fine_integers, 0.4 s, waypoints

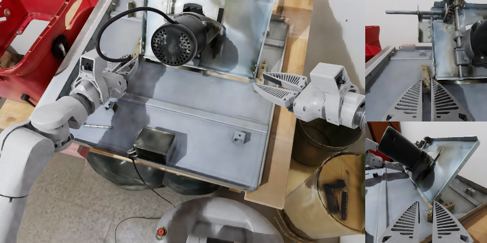R 658 -54 203, 51 75 -42, 83 -56 0, 32. L 709 322 181, 88 -16 -44, -18 -98 0, 18. Camera 230 29 827, 42 15 -90, 17 -98 -9
65761,-5366,20314,-20260,-10778,-12891,3237,70911,32161,18112,25791,-2368,15998,1773

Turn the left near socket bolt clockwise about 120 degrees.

65726,-5365,20334,-20247,-10778,-12899,3400,70890,32040,18191,25836,-2292,16055,1473
